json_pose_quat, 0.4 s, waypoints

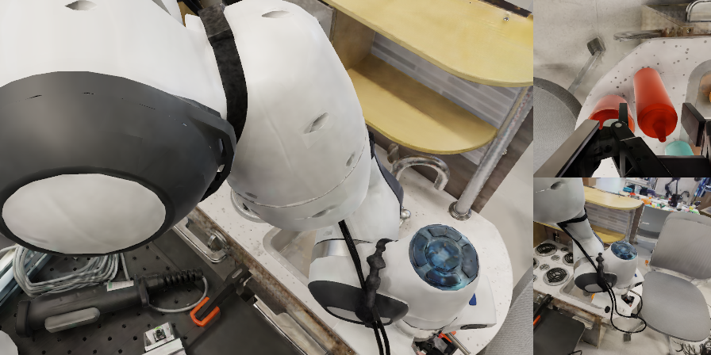R 509 -333 75, 14 0 -99, -1 100 0, 53. Camera 181 -373 856, 39 42 -82, 73 -68 0
{"arm": {"position": [0.509, -0.333, 0.075], "rotation": [0.068, -0.003, 0.998, -0.001], "gripper": 0.053}}

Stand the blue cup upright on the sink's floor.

{"arm": {"position": [0.506, -0.299, 0.152], "rotation": [0.061, -0.055, 0.997, 0.002]}}
